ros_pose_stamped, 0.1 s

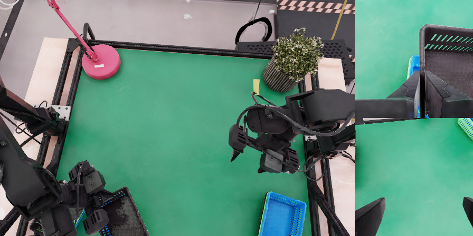R -109 -164 217, -42 33 -84, 27 93 24, 77. L -217 199 148, 9 -53 -84, -81 -53 24, 5. Camera -235 12 878, 34 2 -94, 8 -100 1
right_pose: {position: {x: -0.1086, y: -0.1641, z: 0.2170}, orientation: {x: -0.103, y: -0.955, z: -0.150, w: 0.235}}
right_gripper: {position: 0.0772}
left_pose: {position: {x: -0.2173, y: 0.1994, z: 0.1476}, orientation: {x: 0.858, y: -0.430, z: 0.167, w: 0.225}}
left_gripper: {position: 0.0047}

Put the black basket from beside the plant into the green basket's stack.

right_gripper: {position: 0.0786}
left_pose: {position: {x: -0.2225, y: 0.2046, z: 0.1466}, orientation: {x: 0.850, y: -0.447, z: 0.163, w: 0.228}}
left_gripper: {position: 0.0000}
